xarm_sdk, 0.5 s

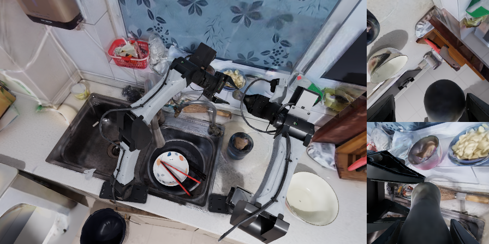R 298 -216 519, 75 48 -44, 23 -83 -52, 40. L 342 -157 481, -3 -86 -51, 66 -40 63, 61. Camera -155 -16 1065, 52 3 -85, 11 -99 3
right.set_servo_cartesian([297.9, -215.7, 518.6, -130.7, -47.0, -25.1])
right.set_gripper_position(350)
left.set_servo_cartesian([342.1, -157.1, 480.7, 128.7, 35.6, 23.0])
left.set_gripper_position(527)

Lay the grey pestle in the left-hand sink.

right.set_servo_cartesian([297.2, -215.9, 517.4, -131.0, -46.7, -25.0])
right.set_gripper_position(0)
left.set_servo_cartesian([343.3, -186.8, 481.2, 125.9, 33.4, 22.4])
left.set_gripper_position(534)
